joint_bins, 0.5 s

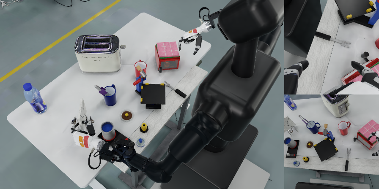R joints 24 -74 45 98 -70 19 9, 343 -278 200, -17 62 -77, 96 27 0, 74, tips -15 85 204, -18 180 213, -23 117 143, -43 121 142, -62 127 142. L joints -12 19 -70 -56 52 18 -19, 503 379 126, 76 -65 0, 65 76 0, 9, tips 1 131 181, 6 167 181, 14 135 130, 34 139 128, 53 146 128. Camera -84 644 1135, 37 -46 -81, -78 -63 0

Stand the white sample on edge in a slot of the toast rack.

128 128 128 128 128 128 128 175 128 128 128 128 128 128 128 128 128 128 128 128 128 128 128 124 123 129 143 128 123 119 0 128 128 128 128 128 128 128 128 128 128 128 128 128 128 128
